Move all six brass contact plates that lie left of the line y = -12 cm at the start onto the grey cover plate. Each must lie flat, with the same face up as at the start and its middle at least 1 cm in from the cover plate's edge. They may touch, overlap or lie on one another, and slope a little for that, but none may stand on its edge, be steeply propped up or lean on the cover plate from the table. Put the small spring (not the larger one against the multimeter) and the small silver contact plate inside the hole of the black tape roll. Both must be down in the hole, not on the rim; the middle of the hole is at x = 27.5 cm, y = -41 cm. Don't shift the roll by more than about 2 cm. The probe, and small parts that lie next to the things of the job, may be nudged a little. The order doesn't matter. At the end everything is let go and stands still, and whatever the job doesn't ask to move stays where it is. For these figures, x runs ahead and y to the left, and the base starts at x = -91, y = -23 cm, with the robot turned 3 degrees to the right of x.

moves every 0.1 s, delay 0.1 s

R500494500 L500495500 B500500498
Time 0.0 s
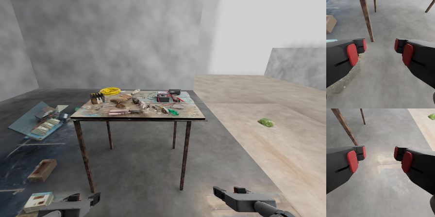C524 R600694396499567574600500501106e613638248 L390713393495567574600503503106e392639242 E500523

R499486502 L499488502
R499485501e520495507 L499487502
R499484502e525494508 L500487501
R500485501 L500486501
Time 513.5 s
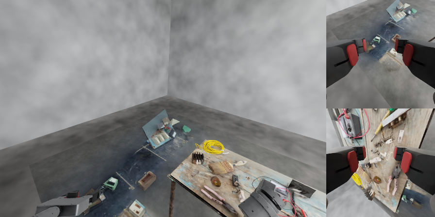C523 R626691371536582545443557441106e609635266 L391708396496567574600503503106e396641245 E500523

R496501496
R495500495
R494500495
R494500494
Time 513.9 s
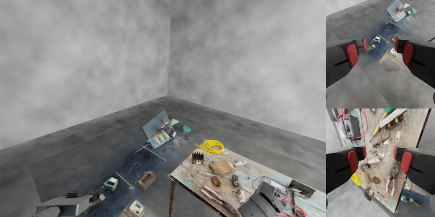C523 R624692368536582545443557441106e608635265 L391708396496567574600503503106e396641245 E500523

R495500494
R496500495
R497500497
R498500498
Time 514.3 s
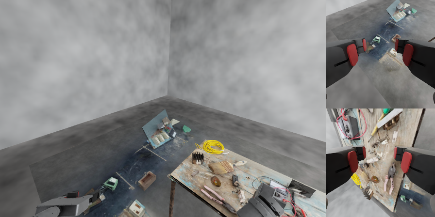C523 R623692367537582545443558441106e607636264 L391708396496567574600503503106e396641245 E500523

R500497499
R501494501
R500491500
R498489498
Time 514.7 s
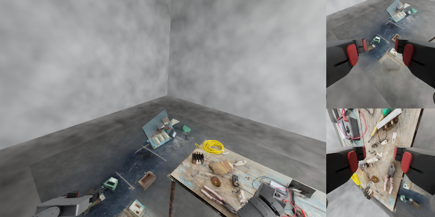C523 R622690366537582544443557441106e607636264 L391708396496567574600503503106e396641245 E500523

R494492494500500498500
R492496491501500497500
R491498490502500498500
R491498489502500498500
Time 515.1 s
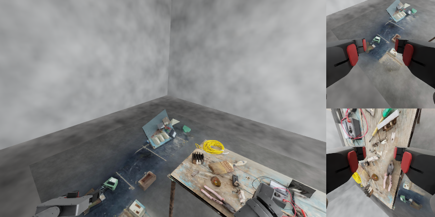C523 R620687364538580545445559442106e605636263 L391708396496567574600503503106e396641245 E500523

R492498491
R492500491501500498500
R491502490502501498500
R490503489502501498500
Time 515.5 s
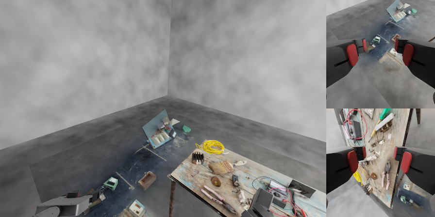C523 R616687359541578547446562443106e603637259 L391708396496567574600503503106e396641245 E500523

R491502490502500498500
R491502490501500498500
R493502491501500498500
R496507496
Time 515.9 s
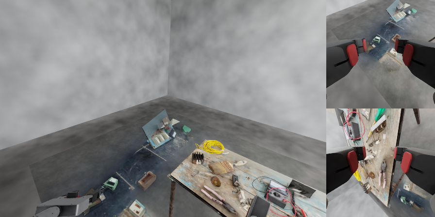C523 R612688355543576549448566445106e601638254 L391708396496567574600503503106e396641245 E500523

R499512499501500499500
R499513500
R500512499501500498500e507500497
R500510499e506500498
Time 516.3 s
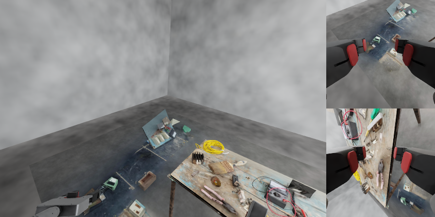C523 R611692355544574550449567446106e601638251 L391708396496567574600503503106e396641245 E500523

R500508500
R500507500501500499500
R500507500
R500507500
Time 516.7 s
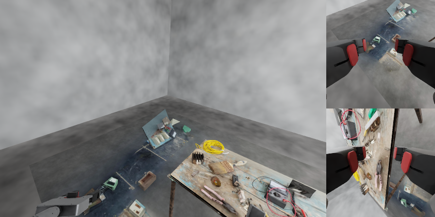C523 R611696354545573551450568447106e603639250 L391708396496567574600503503106e396641245 E500523

R500506500
R500505500501501499500
R500505500
R501505500
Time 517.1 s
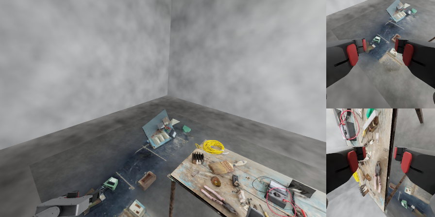C523 R612698354547572551450569448106e603639249 L391708396496567574600503503106e396641245 E500523

R500504500
R500504500
R500504500
R500504500501500499500
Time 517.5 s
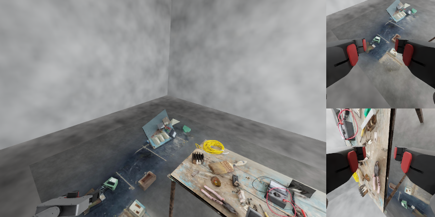C523 R611700354547572551450569448106e603639248 L391708396496567574600503503106e396641245 E500523

R500504500
R500503500
R500502500
R500503500
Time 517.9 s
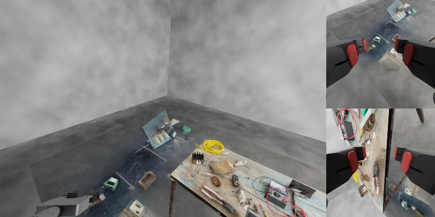C523 R611702354547571552451570449106e603639248 L391708396496567574600503503106e396641245 E500523

R500503500
R500503500
R500504500
R500503499
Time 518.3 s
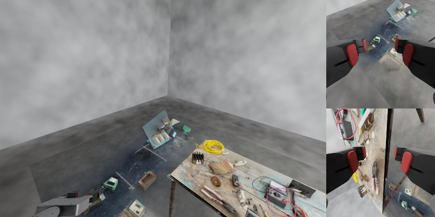C523 R611703354547571552451570449106e603639248 L391708396496567574600503503106e396641245 E500523

hold
hold
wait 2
R501493501
R501488501
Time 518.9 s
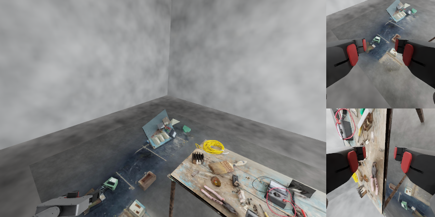C523 R611703354547571551451570448106e603639248 L391708396496567574600503503106e396641245 E500523

R500486500499500501500
R500486500
R500488500499500501500
R500488500499500502500
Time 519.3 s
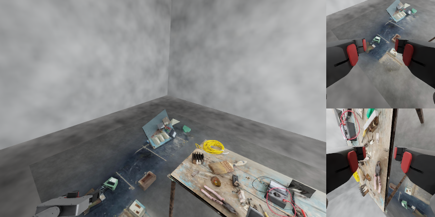C523 R612698354547572551450569448106e603639249 L391708396496567574600503503106e396641245 E500523

R500486501
R500486501499499502500
R500486500
R500488500499500501500
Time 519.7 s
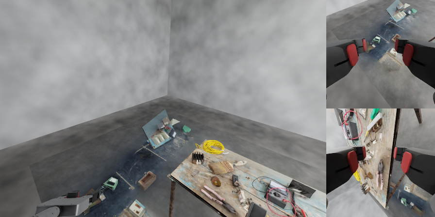C523 R612692354545574550449567446106e602638251 L391708396496567574600503503106e396641245 E500523

R500491500
R500493500499500501500
R504494504498500502500
R508495509498500502500
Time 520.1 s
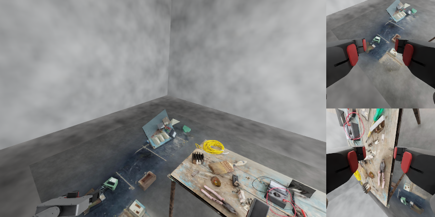C523 R612688355544576549448566445106e602638254 L391708396496567574600503503106e396641245 E500523

R508496510498500502500
R508496510498499503500
R508497509e509497512
R508499509499500502500
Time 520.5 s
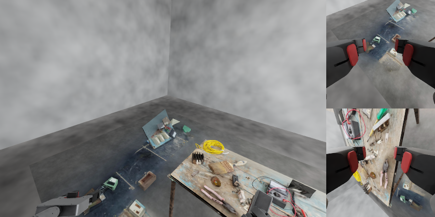C523 R615687359540578547446562443106e603637260 L391708396496567574600503503106e396641245 E500523

R509501509
R509502510498500502500
R509502511
R509502510499500502500
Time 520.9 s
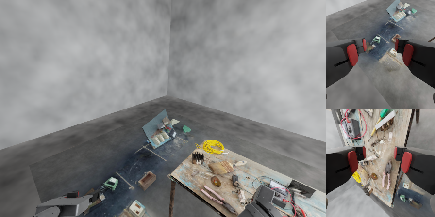C523 R619687363538580546444559442106e607636264 L391708396496567574600503503106e396641245 E500523

R509502509498499502500
R509505509
R507507509
R505505505
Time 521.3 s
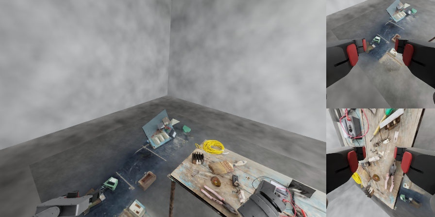C523 R623688367536582545444557441106e609634267 L391708396496567574600503503106e396641245 E500523

R502506501
R499508500
R498506498
R497503497
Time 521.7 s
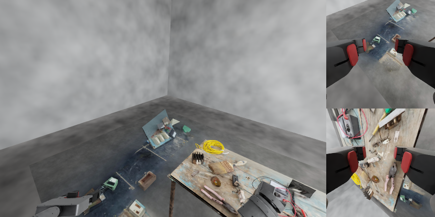C523 R623692368536582544444557440106e610635266 L391708396496567574600503503106e396641245 E500523

R496501496
R495500495
R496500496
R497500497
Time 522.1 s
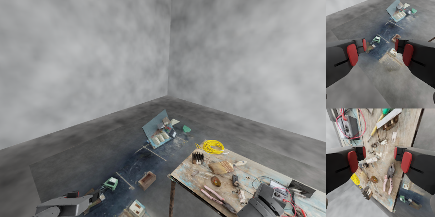C523 R622692366537582544444557440106e609635264 L391708396496567574600503503106e396641245 E500523

R497500497
R498500497
R500497500
R501494502
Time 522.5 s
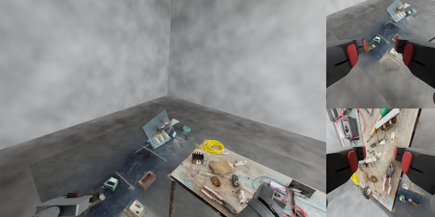C523 R622692365537582544444557440106e609635264 L391708396496567574600503503106e396641245 E500523

R500491500
R498489498
R494492494501500499500
R491496491502501498500
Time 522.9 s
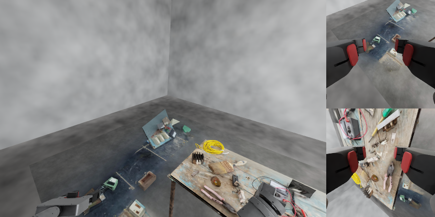C523 R621688365537582544444558441106e608635265 L391708396496567574600503503106e396641245 E500523

R490498490502501498500
R490498490502500498500
R492499491502500498500
R493500491501500498500
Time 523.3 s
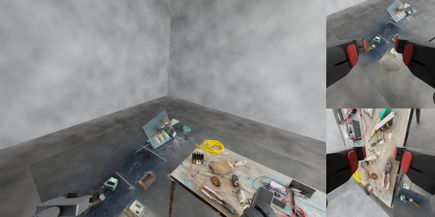C523 R617687360540579547445562443106e605636261 L391708396496567574600503503106e396641245 E500523

R491501490501500498500
R490502490502500498500
R491502490502501498500
R491501489501501498500
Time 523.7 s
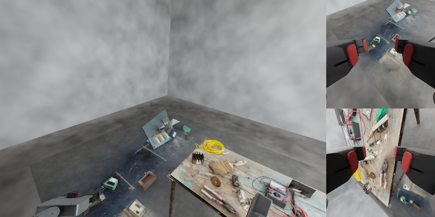C523 R613687356542576549447564445106e603637257 L391708396496567574600503503106e396641245 E500523

R494501492
R498507497501500499500
R500512500501500498500
R500513500
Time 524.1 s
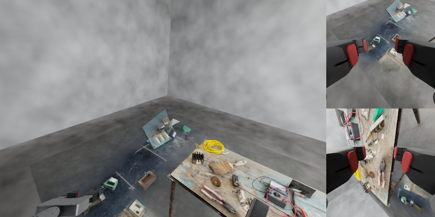C523 R611690354544575549448566446106e602638254 L391708396496567574600503503106e396641245 E500523

R500512499501500499500
R500510499
R500508500501500499500
R501508500
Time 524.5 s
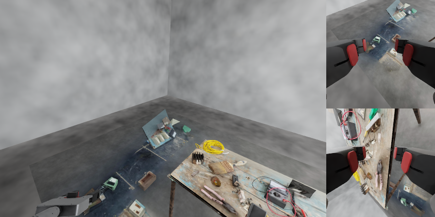C523 R611694354545574551449568447106e603638251 L391708396496567574600503503106e396641245 E500523

R500508500
R500507500501500499500
R500506500
R500506499
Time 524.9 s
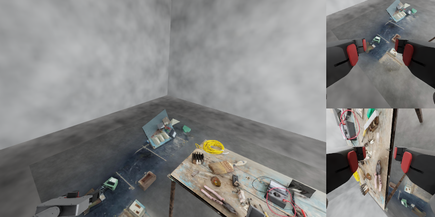C523 R611697354546573551449569448106e603639250 L391708396496567574600503503106e396641245 E500523

R500505500
R500505500500500499500
R500504500
R500504500
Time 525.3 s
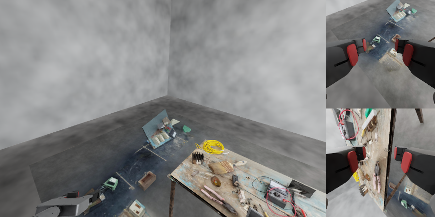C523 R611699354546572551450569448106e604639249 L391708396496567574600503503106e396641245 E500523

R500504500
R500504500501500499500
R500504500
R500503500
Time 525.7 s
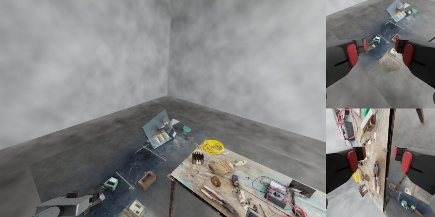C523 R611701354547571552451570448106e604639248 L391708396496567574600503503106e396641245 E500523

R500502500
R500503500
R500504499
R500504499
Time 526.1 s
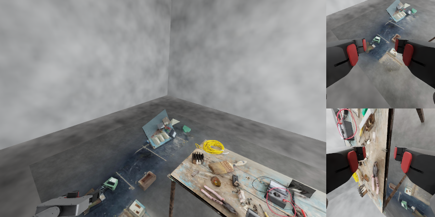C523 R611702354547571552451570448106e604639248 L391708396496567574600503503106e396641245 E500523

R500504500500500499500
hold
hold
hold
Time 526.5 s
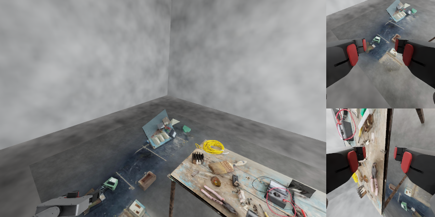C523 R612704354548571552452571448106e604639248 L391708396496567574600503503106e396641245 E500523

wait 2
R500499500500500500460
R501499500500500500460
R501499500500500500460
R500499500500500500460
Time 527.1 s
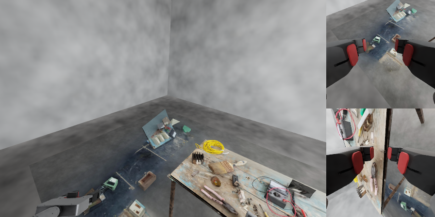C523 R611704353547571551452570448027e604639247 L391708396496567574600503503106e396641245 E500523

R501498501501500500489
R505497503501501500486
R503496502
hold
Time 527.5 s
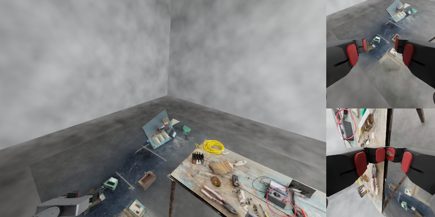C523 R611703354548571552451570448002e604639247 L391708396496567574600503503106e396641245 E500523

hold
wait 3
R500493500
R499487499
R500485500
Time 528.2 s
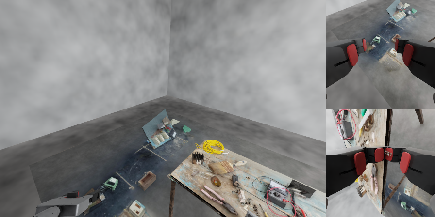C523 R611702353548571552451570448002e603639248 L391708396496567574600503503106e396641245 E500523

R500488500
R500489499
R500487500
R501486501
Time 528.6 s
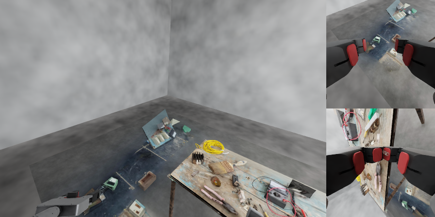C523 R611696353548571552451571449002e603639249 L391708396496567574600503503106e396641245 E500523

R501487500
R500487500
R500489500
R500495500
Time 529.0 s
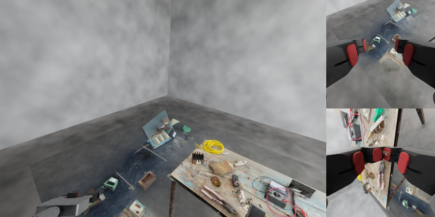C523 R612690354548571552451571449002e602638251 L391708396496567574600503503106e396641245 E500523

hold
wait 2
R501500501499500501500
R503500502498500502500
R505500504496499503500
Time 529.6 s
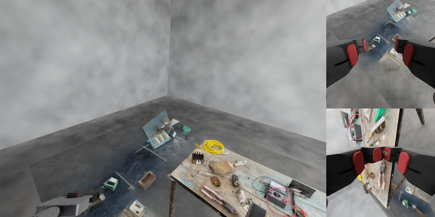C523 R612689354547572551450569448002e602638253 L391708396496567574600503503106e396641245 E500523

R507501506494499505500
R508501507493500506500
R508500507492500506500
R506500506494500505500
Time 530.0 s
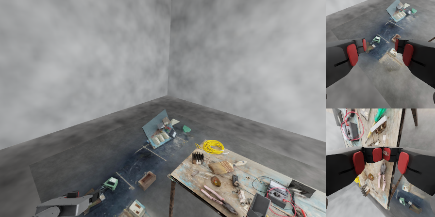C523 R616689357541581543446559441002e603637260 L391708396496567574600503503106e396641245 E500523

R505499506495500505500
R506500505495499505500
R506500506495499504500
R506500505495500504500
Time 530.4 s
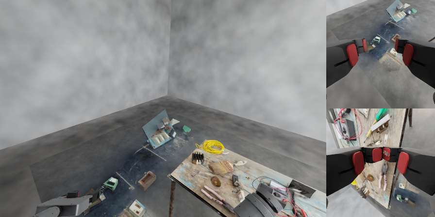C523 R617689359535586538443552437002e604634267 L391708396496567574600503503106e396641245 E500523

R503500503497500503500
R503499503498500502500
R504501503497500502500
R504500504497500503500
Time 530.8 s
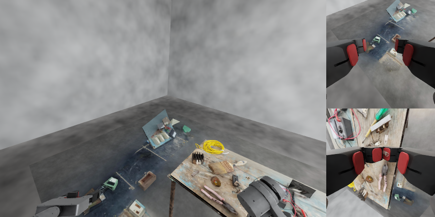C523 R619690361531589533440546434002e606632273 L391708396496567574600503503106e396641245 E500523

R503500503497500503500
R503500502498500502500
R503500502498500502500
R502500502
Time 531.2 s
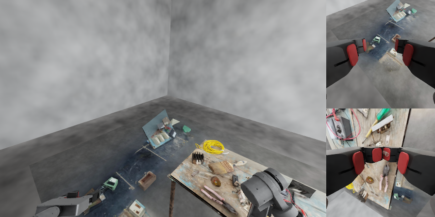C523 R621690362528591530439541432002e607630277 L391708396496567574600503503106e396641245 E500523

R502499503498500501500
R502500502497499502500
R503500503498499503500
R503500503498500502500
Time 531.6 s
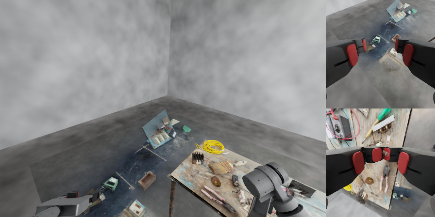C523 R622690363526593527439537431002e608628280 L391708396496567574600503503106e396641245 E500523

R503499503497500502500
R502499502
R503500502498500502500
R503501502498500502500
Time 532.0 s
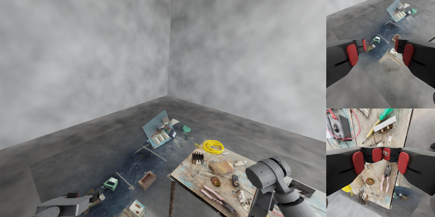C523 R623690364523594524438533429002e609626283 L391708396496567574600503503106e396641245 E500523

R502499502
hold
hold
hold
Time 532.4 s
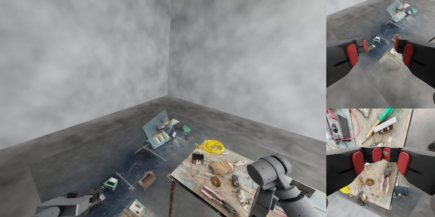C523 R624690364522595523437532429002e610625285 L391708396496567574600503503106e396641245 E500523

hold
R503499499
R507498499
R511497499499499500500
R513496498
R514496498
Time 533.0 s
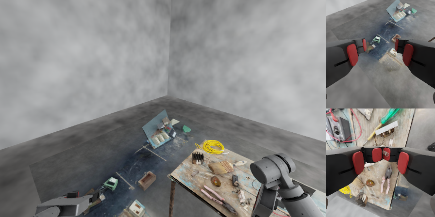C523 R628689364522595522438531428002e612625285 L391708396496567574600503503106e396641245 E500523

R511497498
R511497498500499501500
R513497499
R514497499
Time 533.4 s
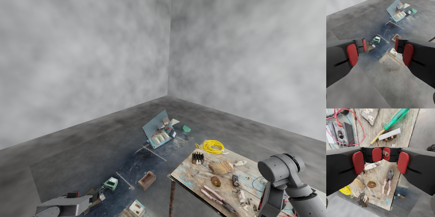C523 R632688363521595522438530427002e616624285 L391708396496567574600503503106e396641245 E500523

R513497499500499500500
R513497498
R514497499
R514497500500499500500
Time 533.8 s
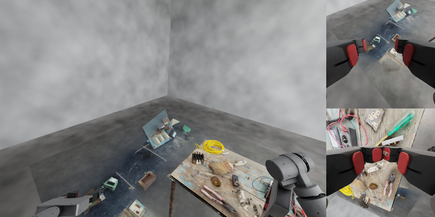C523 R639687362521595522439530427002e620624284 L391708396496567574600503503106e396641245 E500523

R514497500
R514497500
R513497500500499501500
R513497500
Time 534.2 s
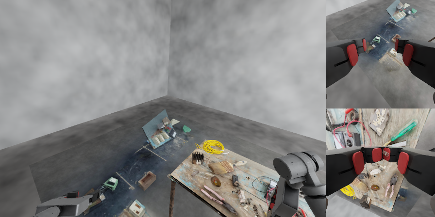C523 R644685362520595522440530426002e623623284 L391708396496567574600503503106e396641245 E500523

R513498501
R514498501500499500500
R514498501
R514498501500499500500
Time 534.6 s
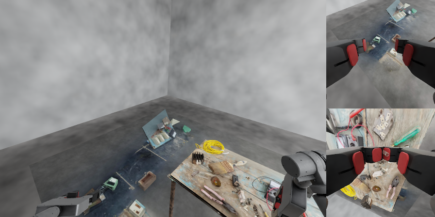C523 R650685362519596523441530425002e627622284 L391708396496567574600503503106e396641245 E500523

R514498502
R514498502500499500500
R508498501
R508499501e500499502
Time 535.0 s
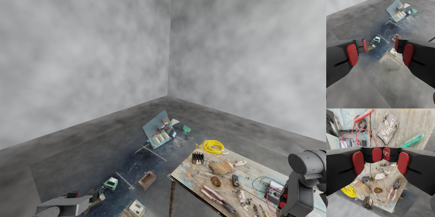C523 R656684363519596523442530424002e630620284 L391708396496567574600503503106e396641245 E500523

R512499503500499500500e502497503
R513498503
R513498503500499501500
R514499503
